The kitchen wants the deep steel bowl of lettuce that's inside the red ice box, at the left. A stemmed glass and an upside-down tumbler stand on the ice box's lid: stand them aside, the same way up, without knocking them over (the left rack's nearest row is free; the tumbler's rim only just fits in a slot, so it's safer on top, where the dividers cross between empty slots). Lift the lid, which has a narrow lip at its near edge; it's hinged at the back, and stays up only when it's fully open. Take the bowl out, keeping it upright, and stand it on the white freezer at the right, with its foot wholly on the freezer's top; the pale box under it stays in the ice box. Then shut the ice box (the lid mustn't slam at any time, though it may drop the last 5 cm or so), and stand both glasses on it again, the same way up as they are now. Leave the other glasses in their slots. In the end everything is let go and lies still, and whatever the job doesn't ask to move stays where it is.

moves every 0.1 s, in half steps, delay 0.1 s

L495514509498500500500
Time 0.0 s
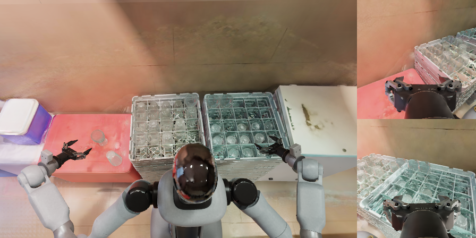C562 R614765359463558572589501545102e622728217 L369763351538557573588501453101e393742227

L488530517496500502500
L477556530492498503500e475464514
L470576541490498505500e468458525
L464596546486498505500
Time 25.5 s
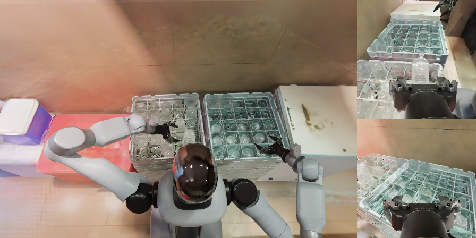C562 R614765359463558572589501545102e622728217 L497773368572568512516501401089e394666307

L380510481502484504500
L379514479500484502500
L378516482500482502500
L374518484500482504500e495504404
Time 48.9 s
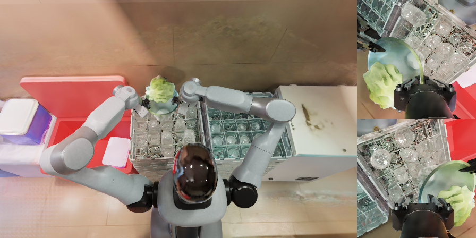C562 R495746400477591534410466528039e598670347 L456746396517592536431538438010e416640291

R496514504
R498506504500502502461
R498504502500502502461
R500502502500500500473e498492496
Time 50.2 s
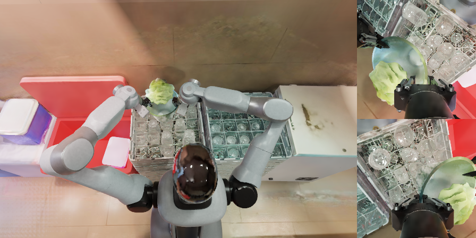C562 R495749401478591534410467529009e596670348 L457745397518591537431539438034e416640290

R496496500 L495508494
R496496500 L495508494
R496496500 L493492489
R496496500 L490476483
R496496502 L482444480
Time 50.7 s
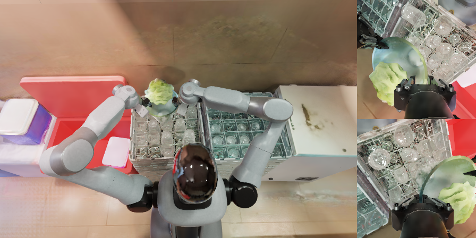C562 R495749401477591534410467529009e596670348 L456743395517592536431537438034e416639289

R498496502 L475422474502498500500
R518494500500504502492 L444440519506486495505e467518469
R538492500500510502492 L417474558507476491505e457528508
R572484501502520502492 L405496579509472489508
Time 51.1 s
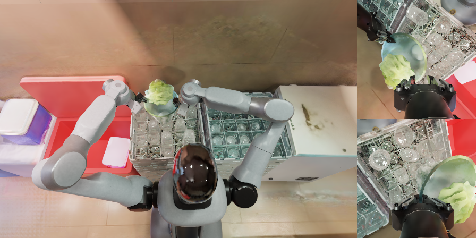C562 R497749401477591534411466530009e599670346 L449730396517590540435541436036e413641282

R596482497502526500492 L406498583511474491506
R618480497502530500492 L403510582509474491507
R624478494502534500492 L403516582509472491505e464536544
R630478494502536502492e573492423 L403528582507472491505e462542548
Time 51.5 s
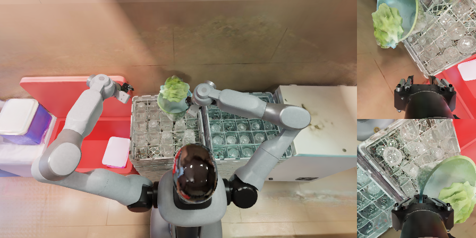C562 R517746400484591538418466547009e612670338 L430729414515585551452551429045e407646288

R628478494504534502492e569492419 L407534581509474489500
R630476496504536500492 L409542579509474491500
R630476496502538500492 L409550575507474491500
R628476496502536502492 L410558571507476491500
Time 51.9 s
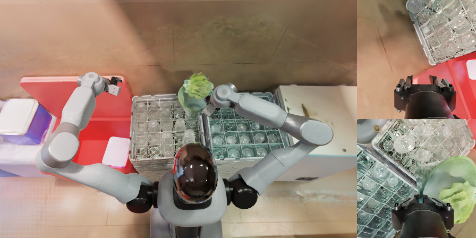C562 R543742398494591542433465566009e626671322 L412736431511579560470560426048e401654299

R630476496504536502492 L410560571507476491500e475554555
R630478496504538502492e540506420 L414562571507476491500e477560556
R628478496504538502492e533502423 L415562573509476491500
R630474496504536502492 L420556564507476493500
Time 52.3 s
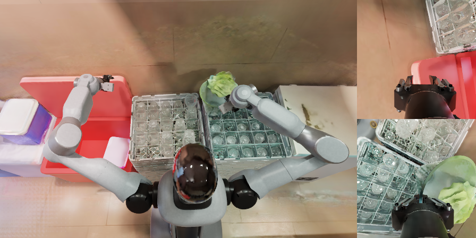C562 R570739396505590543453464581009e636675308 L395747447506574567487567427048e397664310

R630476496502536502492 L425554555505478493500
R632478493502536502492e526524441 L448538543506486495500
R632480493504534502492e522522440 L462530528502492498500
R634482489504530500492 L485514513
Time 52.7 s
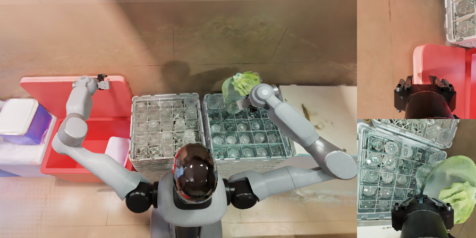C562 R596735394515590541474463589009e642680296 L382756458501571571500571429048e397673320

R631486485504528500492 L496510502
R629490482504526500492 L504508498
R633490479504524500492 L504510496
R632494477502522500492e504510441 L502512496
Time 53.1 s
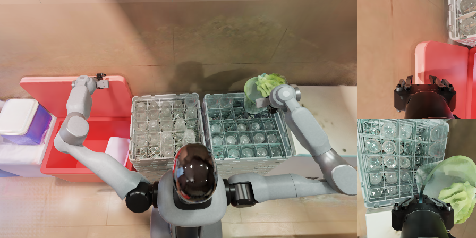C562 R622734391523589539491462592009e645685284 L380756459500570571501571430048e397674322

R632496475502522500492e503512447 L502512496
R632498471504520498492 L504512496
R632502469504518498492 L504510496
R625508466504516500492e491490447 L504510496
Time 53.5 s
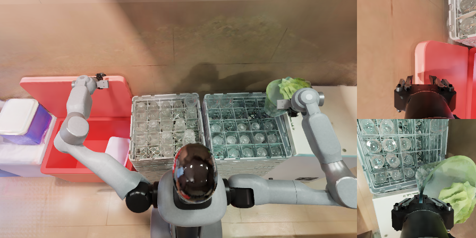C562 R649735385529589536503462592009e646688273 L380756460500570571501571430048e397674322

R629506465504514498492e479456444 L504510496
R637504459502516496492 L504510496
R633510459502516498492 L504510496
R631510461502514498492e480460478 L504510496
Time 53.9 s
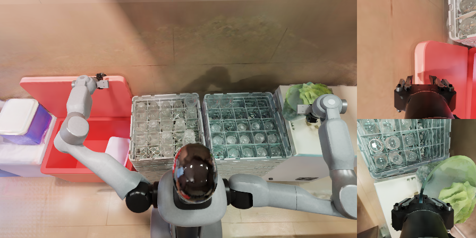C562 R674738378533588534510461591009e644685265 L380756459500570571501571430048e397674322

R633506459502516498492e479454488 L502508496
R630506455500516496492 L500506498
R617510461500514496492 L500504498
R586506474502510498492
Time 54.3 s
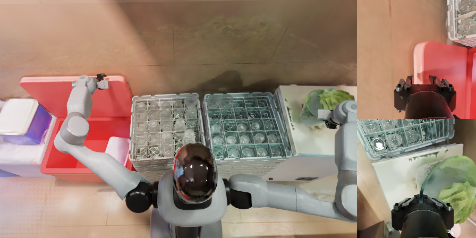C562 R698740371537587532517460590009e641680263 L381757459500571571501571429048e397674322

R561502482502508498492e497488506
R531500491e494484505
R515496492
R506494497
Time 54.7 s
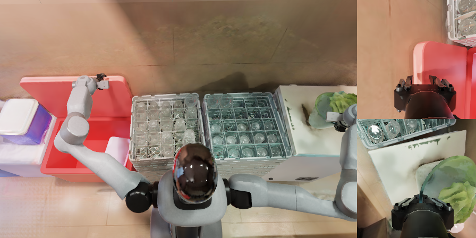C562 R708742368539587530520459589009e641679264 L381757459500571571500571429048e397674322

R506494499
R506492499
R504492500
R504492500
R504492500
R504492500
R504492500
R504494500
R504496500
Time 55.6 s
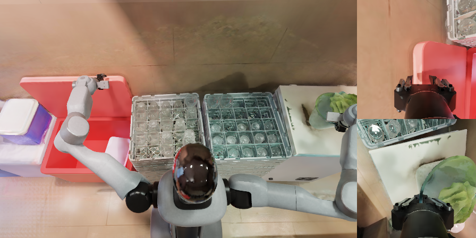C562 R708742368540587530521460589009e641679264 L381757459500571571500571429048e396675322

R502496500
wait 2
Le481520490
Le462542480
Le456554476
Le460558480
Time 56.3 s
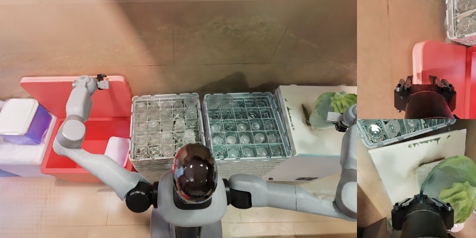C562 R708741368540586530521459589009e641679264 L380757459499571570499570429048e392680319

L504496502e464560481
L502498502e468564485
L502498502
L500496502
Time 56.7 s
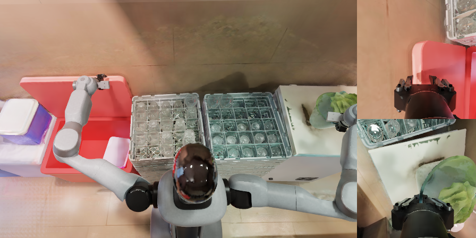C562 R708741368540586530521459589009e641679264 L381758459500571570500570429048e386691316

hold
hold
hold
R496512502 L494512501
R493522507 L492524501
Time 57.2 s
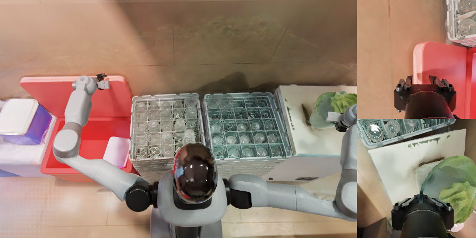C562 R708741368540586531521459589009e641679264 L381757459500571571500571429048e386692316

R489532507 L494524501
R487536507 L496516500
R492528503 L498512500
R494522501 L498512498
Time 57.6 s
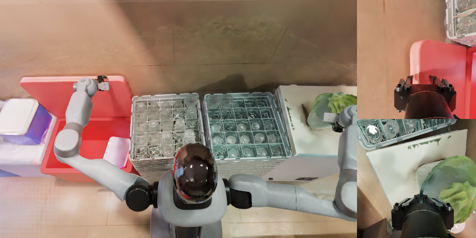C562 R707745369540586531521459589009e642679264 L380761459500571571500571429048e385693317

R498518500 L500512498
R498520500 L500512498
R498516500498498502530 L500514498
R496512500498498502530 L500518496
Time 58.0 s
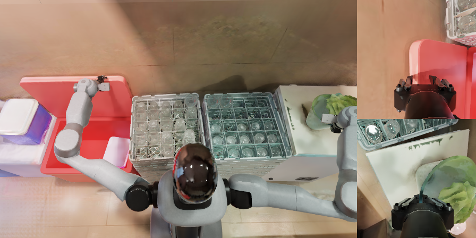C562 R707748369540586531521458589011e642680264 L380762460500570571500571430048e385694317

R496510498498500500523 L500516496
R494516497496500500507 L499516494
R494518497 L501516494
R494518497 L501516494
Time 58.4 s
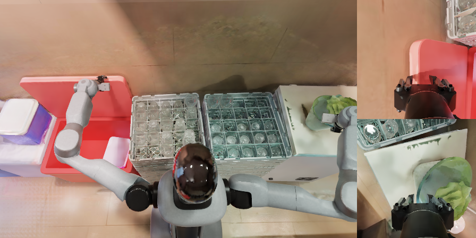C562 R707747370541586532521457588037e642680264 L380762460500570571500571430049e385694317

R493518495 L499516494
R493518495 L499516494
R493518495 L501516494
R493518495 L501516494
R493518495 L499516494
R494516497 L499516494
R496512498 L499516494
R498506498 L501516494
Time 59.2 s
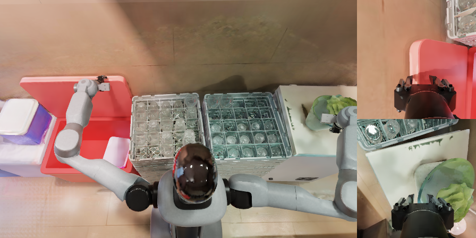C562 R707748369540586531521459589037e642680264 L380762460500570571500571430049e385694317

R500504498 L499516494
R500504498 L499516494
R500504498 L501516494
R500504498 L501516494
R500504498 L499516494
L499516494
L501516494
L501516494
L499516494
R493486495 L502518484
R487472489 L506522475
R476446484 L506520461
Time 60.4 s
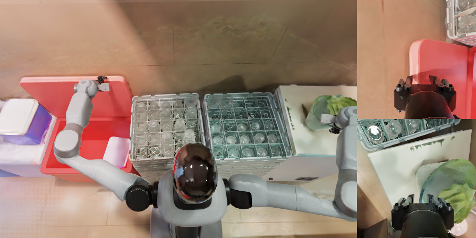C562 R706748368540587529521460589037e641679263 L380762459500570572501572430049e385694316

R470430483 L506520455
R459426470 L505522447
R450432457 L504522441
R444448441e448450435 L506522435496500500500
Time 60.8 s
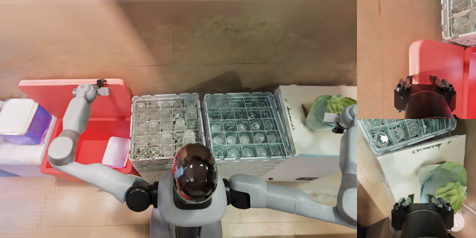C562 R699735362540587530521460589037e637674257 L380762452500569572501572431049e381695308

R442464435e441452429 L505524431498500500500
R457476446 L505522425502500500500
R468484465 L507520423506500499500
R482494484 L506516421512502499500
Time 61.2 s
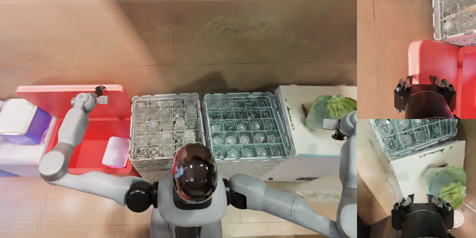C562 R689728351540587530521460589037e628666246 L380763439499567574500574433050e376700293

R493496495e485484493 L506510421516502498500
Re486482499 L508516415520500498505
L513522410526502498505
L514538398526502498515
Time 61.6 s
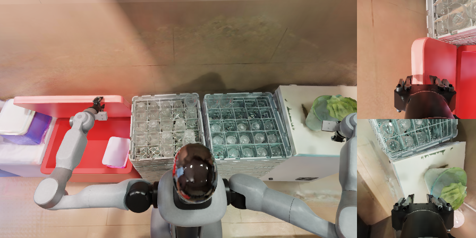C562 R688728349540587530521460589037e625664244 L379765422498557582500582443052e374715270

L516544392526502498513
L516548392526502498521
L514550394526502498514
L512556396526502498521
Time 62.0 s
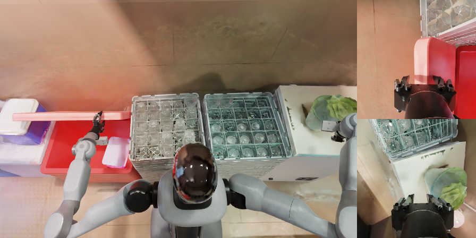C562 R688728349540587530521459589037e625664244 L379775400499540592500592460073e383735241

Re492488501 L513560400524500498515
Re490488501 L511566407524500498518
L510566413526502498511
L508572417524502498506
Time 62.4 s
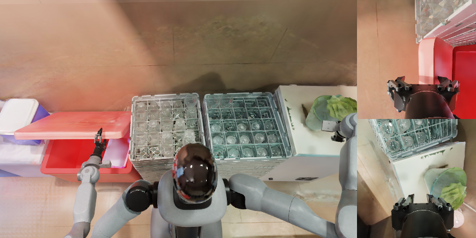C562 R688728350540587530521459589037e624663244 L380790379499524597500597476097e397742222

L506578421524500498500
L503580429522500498500
L504584435520500498500
L503584443518500498500
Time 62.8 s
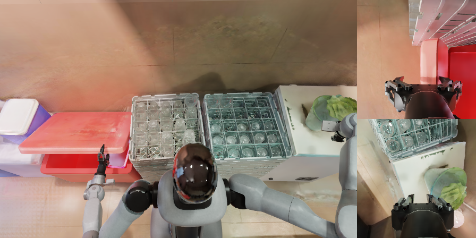C562 R688728350540587530521459589037e624662244 L381809361499510599499599490102e407750217

L501584450514500499500
L500580458510500499500
L498576462510500497500
L497572470508500497500
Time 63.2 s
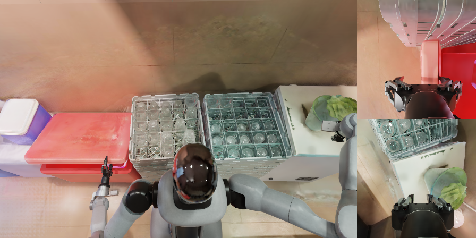C562 R688728350540587530521459589037e624662244 L381828351499503600500600497102e411760221

L496570474
L496564480
L496562482500498500500
L496556484
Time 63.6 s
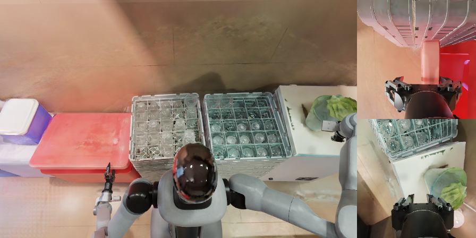C562 R688728350540587530521459589037e624662244 L382845346500503600500600497102e413770228

L494550484498500500500
L495548486
L495542486498498498500
Re494492501 L493538489496498498500
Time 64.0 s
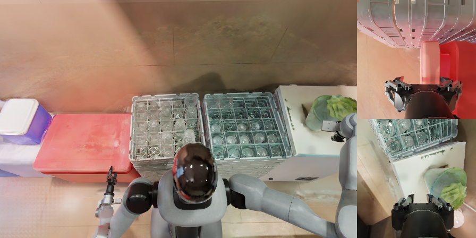C562 R688728350540587530521459589037e624662244 L382857343500506600500600494102e415776234

Re494492501 L495536490
L495530492500498500500
L493528493
L494522480500498500500
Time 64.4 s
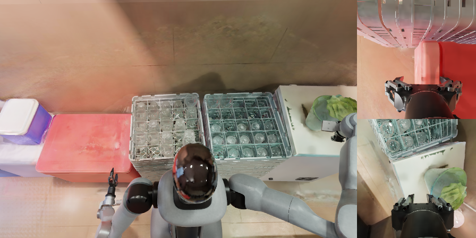C562 R688728350540587530521459589037e623661244 L382865342500508600500600492102e416780239

L495518470
L496514456
L502508454
L501504470
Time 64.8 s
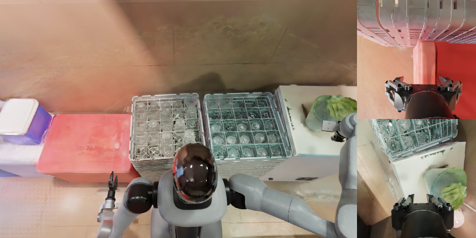C562 R688728350540587530521459589037e623661244 L381868336499508600500600492101e417781241

L501504490
hold
hold
L504490498492502497500
L505478493483504496500
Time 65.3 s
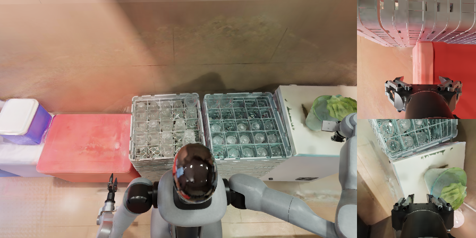C562 R688728350540587530521459589037e623661244 L381869333499510599500599490101e416778238

L509450487473506495500
L515436491467506491500
L524422494465510489500
L526420499463510488500
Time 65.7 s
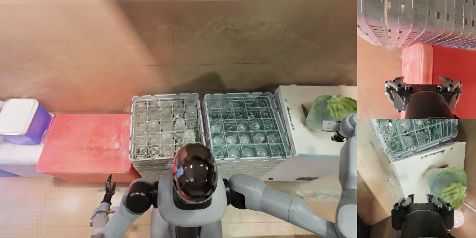C562 R688728350540587530521459589037e623661244 L381862326502534594505594466101e409758222

L526418498461510488500
L532416499463510488500
L537406508462510486500
L544396514462508484500
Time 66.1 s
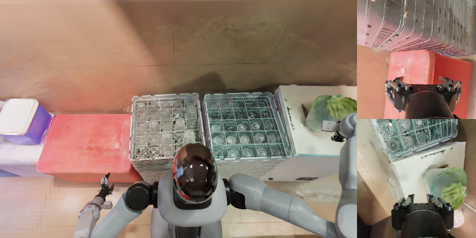C562 R688728350540587530521459589037e623661244 L384848323511561578511577438101e399729216

L553382531468508483500
L560378538472508483500
L559378549478506484500
L558382555485504485500e516492482
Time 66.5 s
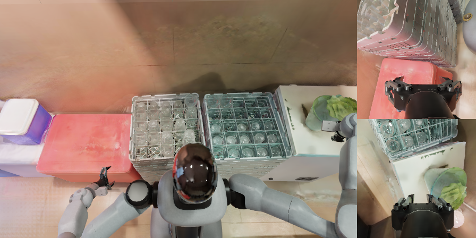C562 R688728350540587530521459589037e623661244 L393826327522577560518557420101e395707218

L559388553487502487500e516520478
L558388557491500487500
L570398556491502485500
L577408553489504485500e474528527
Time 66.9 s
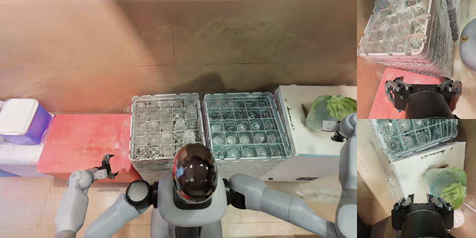C562 R688728350540587530521459589037e623661244 L405803337531580551524546414101e396707217

L589416552487506485500e465538537
L598422553489506485500
L607436546489508485500
L611444544489508485500
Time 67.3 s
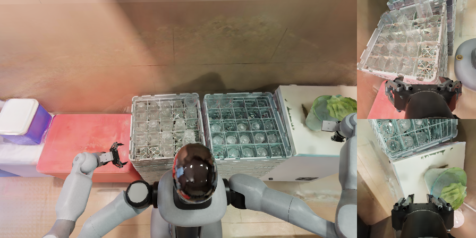C562 R688728350540587530521459589037e623661244 L424787347541581542527533410101e388712227

L616454541489510485495
L618462537489510485495
L622470534488510483495
L624476532491510485500
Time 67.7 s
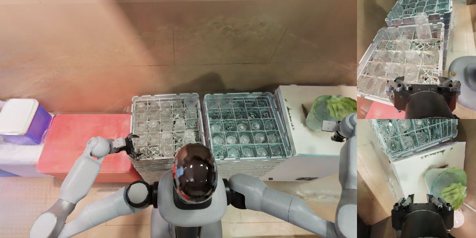C562 R688728350540587530521459589037e623661244 L448778355553579532525521406097e378714247

L623480530491512485500
L623480528489512485500
L620482533489510485500
L620482533489510485500
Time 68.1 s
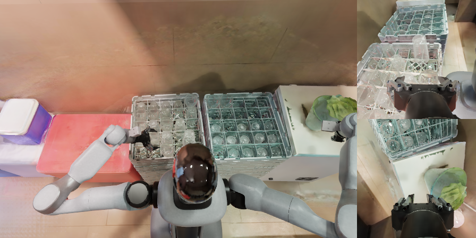C562 R688728350540587530521459589037e623661244 L474774362564574521520511403096e373714272

L609484530489508487494
L599486529491508487494
L573488523493506491495
L548492517495504494500e516482559
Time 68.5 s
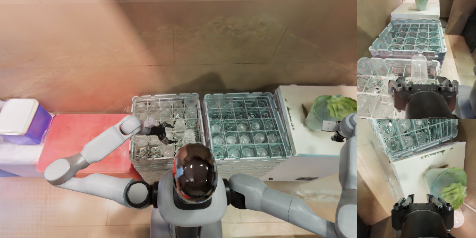C562 R688728350540587530521459589037e623661244 L496770367572568512514502401091e375713296

L523496510e509482527
L504502504
hold
hold
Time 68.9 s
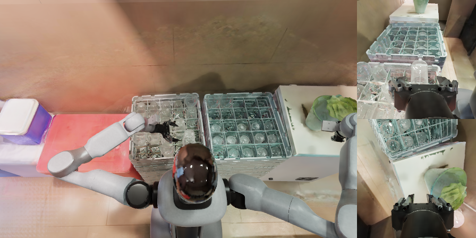C562 R688728350540587530521459589037e623661244 L501769369573567510513500401090e377712303

hold
L512512503
L527522505
L541534504
L547540506
L547540504
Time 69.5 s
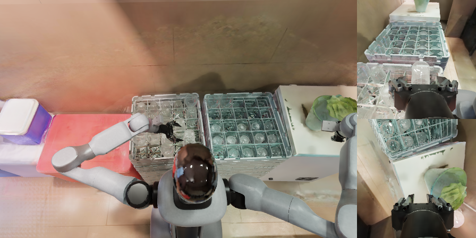C562 R688728350540587530521459589037e623661244 L506774370573567510513501401090e379712309

L542538502e523490548
L534532503e520486542
L528530503
L518518502
